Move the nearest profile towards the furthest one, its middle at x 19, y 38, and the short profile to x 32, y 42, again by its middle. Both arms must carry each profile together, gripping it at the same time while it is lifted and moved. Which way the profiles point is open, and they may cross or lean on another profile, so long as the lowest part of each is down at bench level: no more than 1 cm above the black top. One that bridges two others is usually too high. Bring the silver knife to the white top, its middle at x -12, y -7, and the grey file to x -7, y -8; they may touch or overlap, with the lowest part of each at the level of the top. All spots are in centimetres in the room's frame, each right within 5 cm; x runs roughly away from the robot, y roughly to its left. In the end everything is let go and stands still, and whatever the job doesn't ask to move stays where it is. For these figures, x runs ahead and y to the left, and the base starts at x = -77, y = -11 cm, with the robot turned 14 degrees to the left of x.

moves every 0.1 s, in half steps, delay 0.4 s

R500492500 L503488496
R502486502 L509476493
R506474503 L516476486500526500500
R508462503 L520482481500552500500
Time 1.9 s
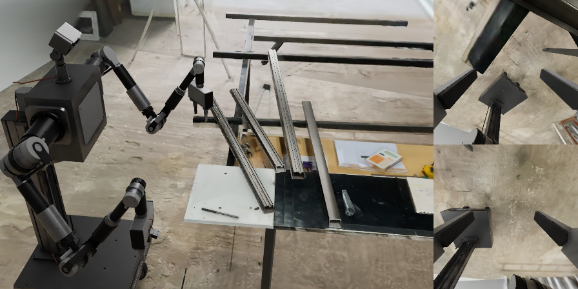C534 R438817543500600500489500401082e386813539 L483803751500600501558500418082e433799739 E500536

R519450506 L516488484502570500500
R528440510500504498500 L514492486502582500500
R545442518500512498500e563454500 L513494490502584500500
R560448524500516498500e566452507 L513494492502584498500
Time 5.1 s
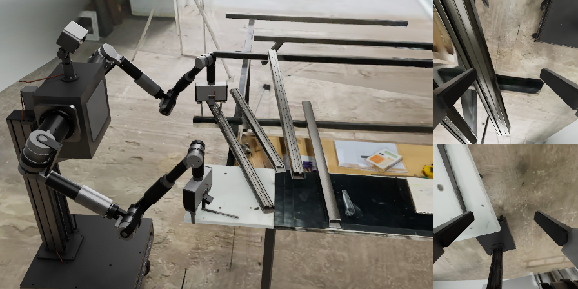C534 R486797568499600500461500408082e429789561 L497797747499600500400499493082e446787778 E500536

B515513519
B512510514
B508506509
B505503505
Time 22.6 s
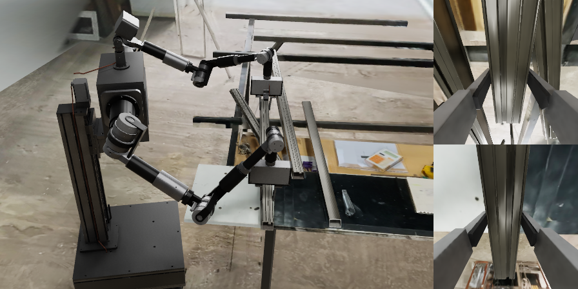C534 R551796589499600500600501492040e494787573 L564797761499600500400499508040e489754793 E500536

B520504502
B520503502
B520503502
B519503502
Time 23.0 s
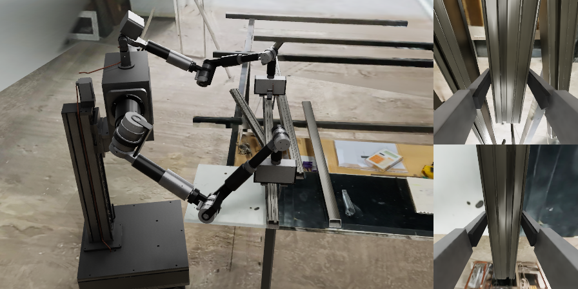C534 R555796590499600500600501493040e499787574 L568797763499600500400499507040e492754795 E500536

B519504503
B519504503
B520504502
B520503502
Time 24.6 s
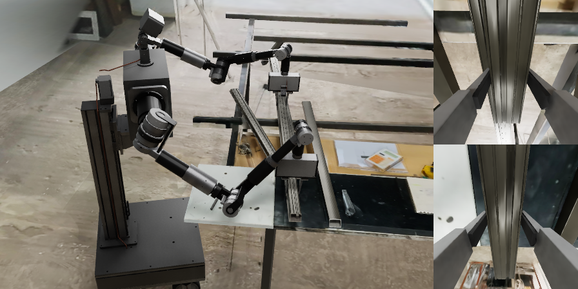C534 R577796599499600500600501494040e521787582 L587797772499600500400499506040e510754802 E500536

B520503502
B520503502
B520504502
B520504502
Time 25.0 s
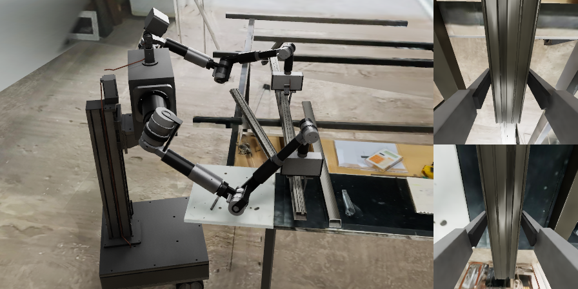C534 R582796601499600500600501495040e526787584 L591797774499600500400499505040e514754804 E500536

B520504502
B520503502
B520503502
B520503503
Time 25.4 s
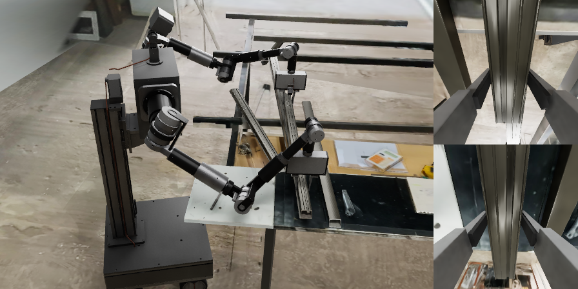C534 R587796603499600500600501495040e531787586 L595797776499600500400499505040e519754806 E500536

B520503502
B520504502
B520504502
B519504502
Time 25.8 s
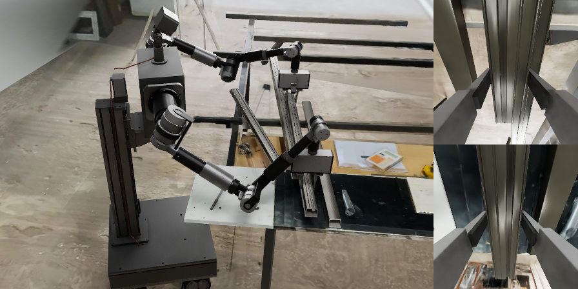C534 R591796605499600500600501495040e535787588 L599797778499600500400499505040e523754808 E500536

B519504502
B515502502
B510502501
B506501501
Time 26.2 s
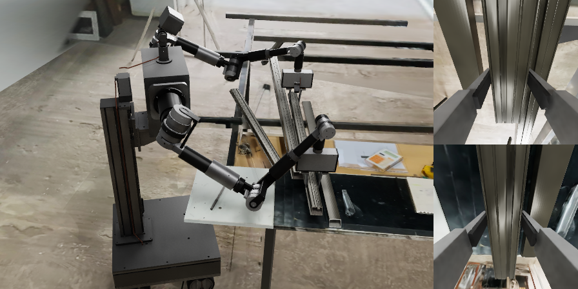C534 R597796608499600500600501496040e541787590 L604797781499600500400499504040e527754810 E500536

hold
hold
hold
hold
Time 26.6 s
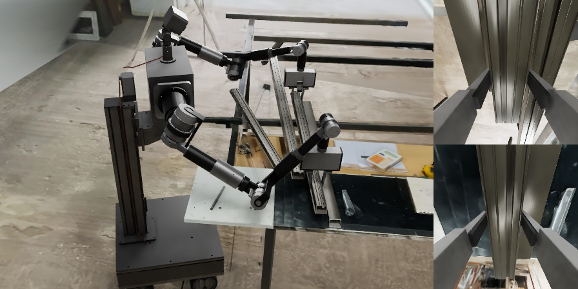C534 R601796610499600500600501496040e545787592 L608797782499600500400499504040e531754812 E500536

R497508504500502500490 L505508505
R495516507 L511516508500502500490
R497522506 L507522507
R499526504 L503524505
R498526502 L500526502
R496524501 L496526501
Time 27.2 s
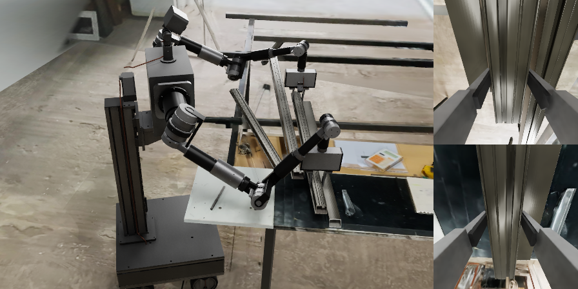C534 R601797610499600500600501496040e545788592 L609798783499600500400499504040e531754812 E500536

R494518501 L494520501
R494512501 L494512501
R496506499 L496506501
hold
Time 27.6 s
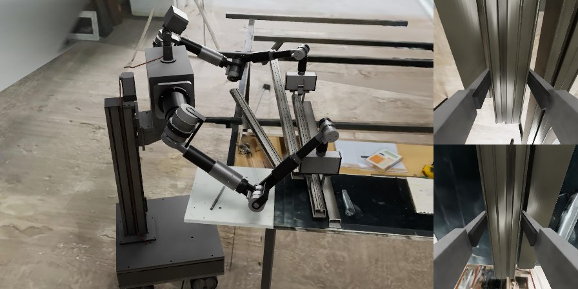C534 R601802611499600500600501495040e543791592 L609803783499600500400499505040e530756812 E500536

hold
hold
R500502500 L500502500
R500504500 L500504500
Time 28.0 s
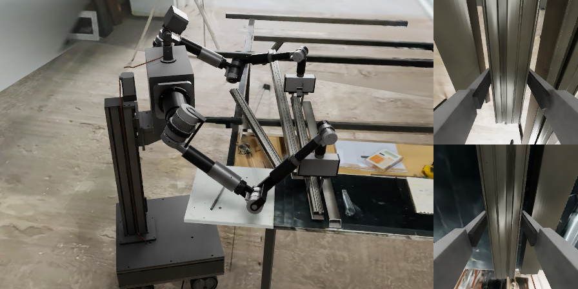C534 R600805611499600500600501495040e541793592 L608805783499600500400499505040e530758813 E500536

R500504500 L500504500
hold
R500502500 L500504500
R500504500 L500506500
R500506502 L500506500
R500504500 L498504500
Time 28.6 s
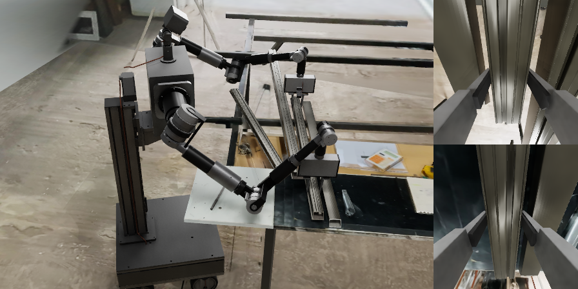C534 R600805611499600500600501495040e541793592 L608806783499600500400499505040e529759813 E500536

R500504500 L500504500
R500504500 L500506500
R500506500 L500506500
R500506500 L500506500
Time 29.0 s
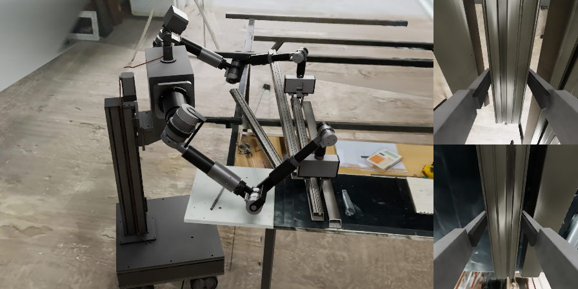C534 R600806611499600500600501495040e540793592 L608806783499600500400499505040e529759813 E500536

R500504500 L500504500
R500504500 L500504500
R500506500 L500506500
R500504500 L500506502
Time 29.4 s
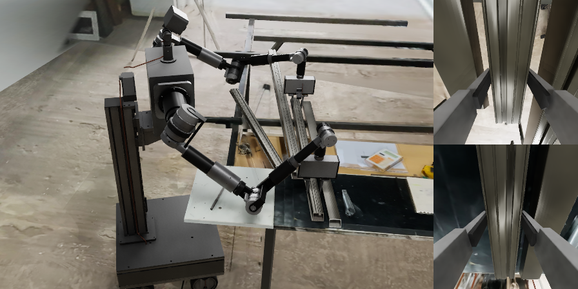C534 R600807611499600500600501495040e540794592 L608807784499600500400499505040e529760813 E500536

L500502502e501494508
L498500500e501492508
hold
hold
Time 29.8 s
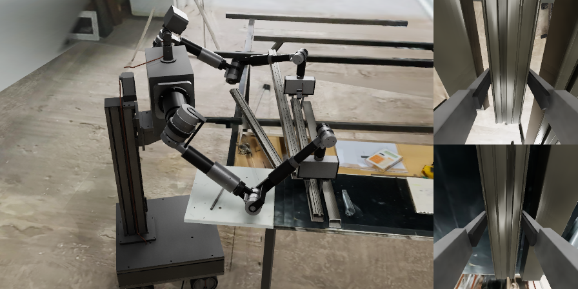C534 R600808611500600500600500495040e540794592 L608808784500600499400500505040e529760813 E500536

hold
hold
R500500500500502500514 L500500500500500500514
R498500500500502500509 L500500500500500500509
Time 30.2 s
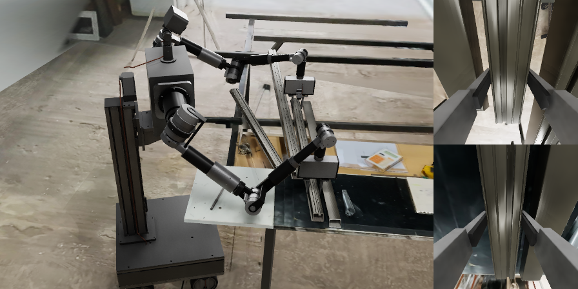C534 R600808611500600500600500495040e540794592 L608808784500600499400500505040e529759814 E500536

R498502500500500500505 L500500500500502500505
hold
hold
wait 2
R500484500 L500494500
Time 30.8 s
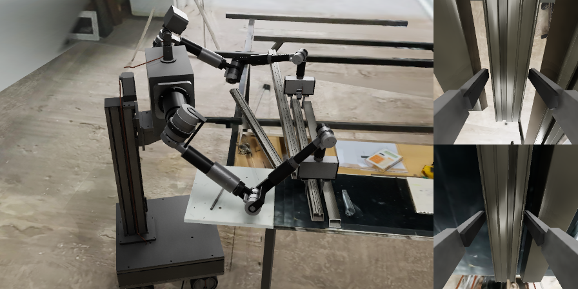C534 R599808611499600500600501495050e539794592 L608808784500600499400500505050e529759814 E500536

R500470500 L500488500
R519452485 L500474500
R534440469 L500464498
R561460440 L494454497
R583488417 L486448498
R580498416 L476468496
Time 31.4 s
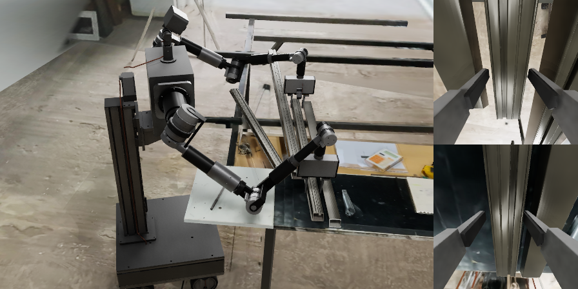C534 R599805611499600500600501495050e541792591 L608807784500600500400500505050e529759814 E500536

R570496427498502500500 L468490494
R547496449 L473500493
R530496469 L482500497
R515498486 L492500499
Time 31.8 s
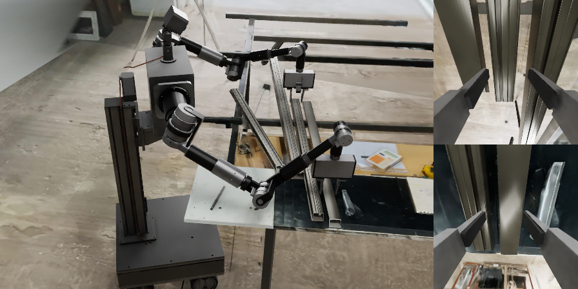C534 R611799600499600501600501496050e547783587 L607798783500600500400500505050e530756814 E500536

R503498494
hold
hold
hold
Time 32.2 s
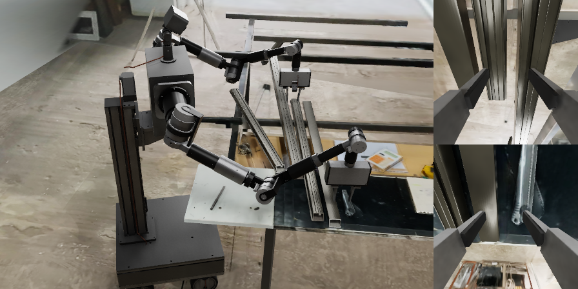C534 R622798589499600500600501495050e551775584 L602796782500600500400500505050e529760816 E500536

B505502503
B510504507
B514506509
B517507511
B518507513
B518507513
B513505510
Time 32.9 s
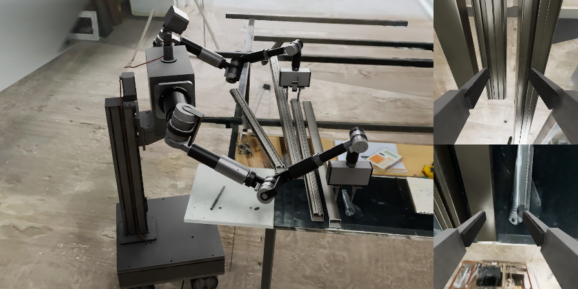C534 R624798589499600500600501495050e552774584 L602797783500600500400500505050e529760817 E500536

B509503506
B505502503
hold
hold
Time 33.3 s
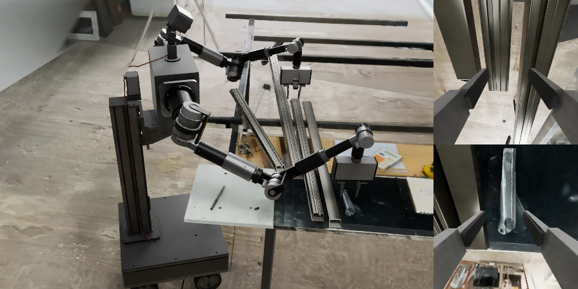C534 R631798597499600500600501498050e559774590 L604797790500600500400500502050e530760822 E500536

hold
hold
R497514497
R491528496
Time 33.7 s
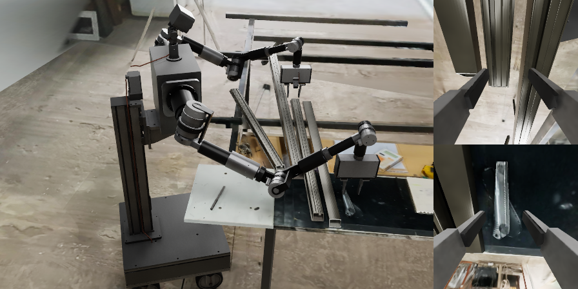C534 R633798600499600500600501499050e562774592 L604797793500600500400500501050e530760824 E500536

R493542496500498500500
R497552497
R496544499
R496532499
R500520500
R500514500e496512511
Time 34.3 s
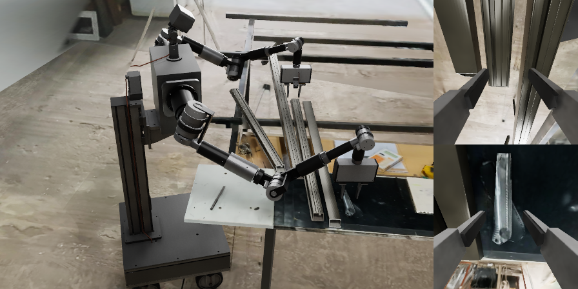C534 R632804599500600500600500500050e559778591 L604797793500600500400500501050e530760824 E500536

R500508500e497508512
R499504504
hold
hold
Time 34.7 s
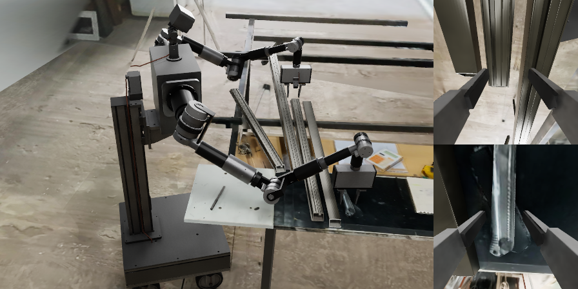C534 R632810598500600499600500500050e557781591 L604797793500600500400500501050e530760824 E500536

R500500500500500500495
R500500500500500500495
R500500500500500500494
R500500500500500500494
R500500500500500500494
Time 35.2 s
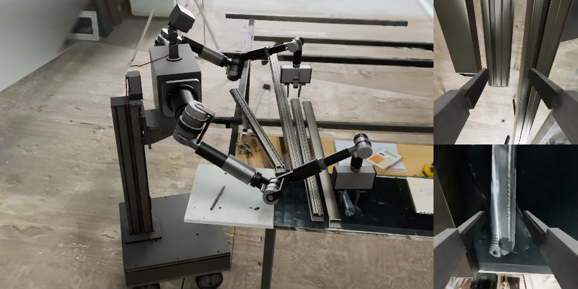C534 R632811598500600499600500499048e557782592 L604797793500600500400500501050e530760824 E500536

R500498500500500500494
R500498500500500500494
R500500500500500500494
R500500500500500500494
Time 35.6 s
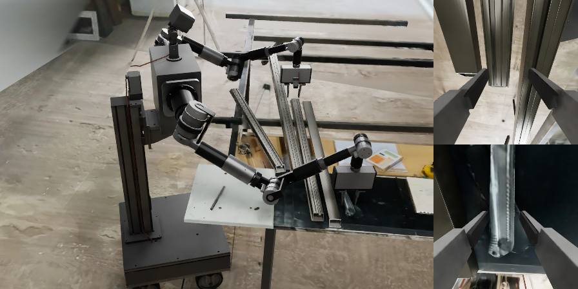C534 R632811598500600499600500499040e557782592 L604797793500600500400500501050e530760824 E500536

R500500500500500500494
R500500500500500500494
R500500500500500500495
R500500500500500500495
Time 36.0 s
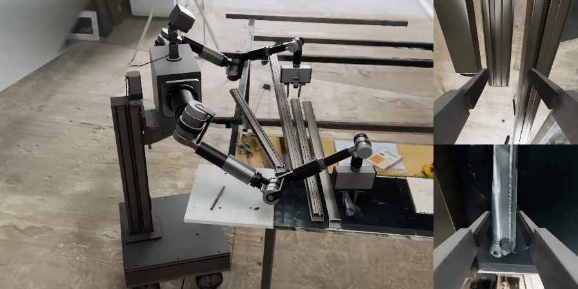C534 R632811598500600499600500499032e557782592 L604797793500600500400500501050e530760824 E500536

R500488500500500500507
R500478500
R500454502
R499434504
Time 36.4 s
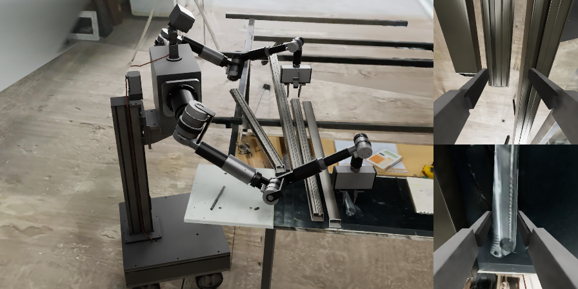C534 R632811598500600499600500499031e557782592 L604797793500600500400500501050e530760824 E500536

R481446539500496498500
R462466572500494498500
R462484574500494498500
R463498568500494500500
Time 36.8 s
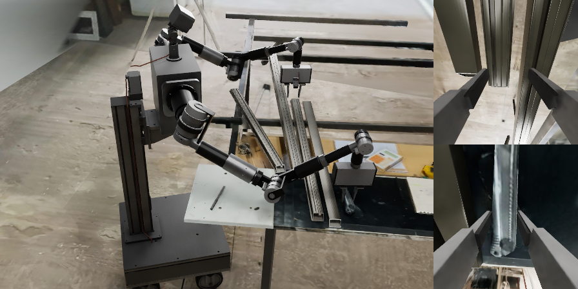C534 R631805599499600500600501499031e558780593 L604797793500600500400500501050e530760824 E500536

R474502548e494520536
R486502530e496514528
R493500515
R497500503
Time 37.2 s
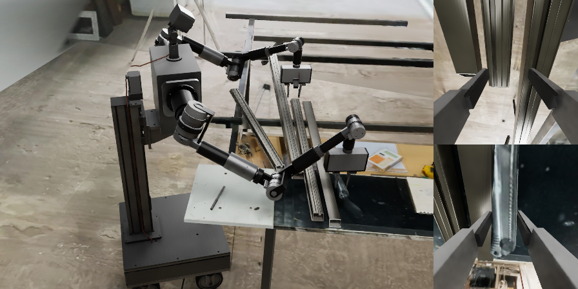C534 R624798611500600500600500503031e559781597 L604797792500600500400500502050e530760823 E500536

hold
hold
B497503496
B494506492
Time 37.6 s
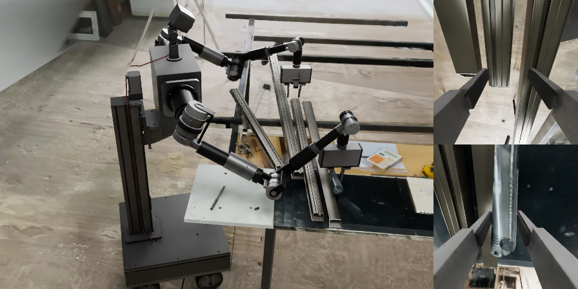C534 R621798617500600500600500504031e558783602 L604797792500600500400500502050e530760823 E500536

B490509489
B487512488
B486513487
B485513487
B485513486
B485513486
